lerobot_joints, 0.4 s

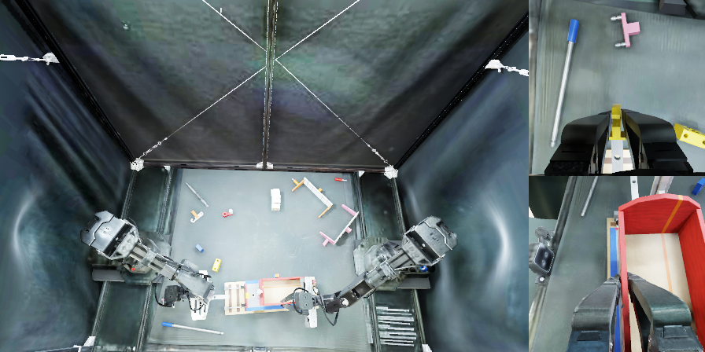R joints 35 -4 46 -101 27 118, -162 -75 140, -5 84 -54, 100 8 4, 5. L joints -25 2 28 -8 71 153, -149 221 93, -3 26 -97, 100 8 -1, 8. Camera -229 15 1235, 45 -1 -89, 2 -100 2
{"right_j1.pos": 34.8, "right_j2.pos": -3.6, "right_j3.pos": 46.1, "right_j4.pos": -100.7, "right_j5.pos": 27.2, "right_j6.pos": 118.2, "right_grip.pos": 8, "left_j1.pos": -25.3, "left_j2.pos": 2.1, "left_j3.pos": 27.8, "left_j4.pos": -8.4, "left_j5.pos": 71.5, "left_j6.pos": 152.7, "left_grip.pos": 13}

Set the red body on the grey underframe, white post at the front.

{"right_j1.pos": 35.7, "right_j2.pos": -2.8, "right_j3.pos": 45.9, "right_j4.pos": -100.8, "right_j5.pos": 27.8, "right_j6.pos": 119.2, "right_grip.pos": 0, "left_j1.pos": -25.3, "left_j2.pos": 2.1, "left_j3.pos": 27.8, "left_j4.pos": -8.4, "left_j5.pos": 71.4, "left_j6.pos": 152.7, "left_grip.pos": 0}
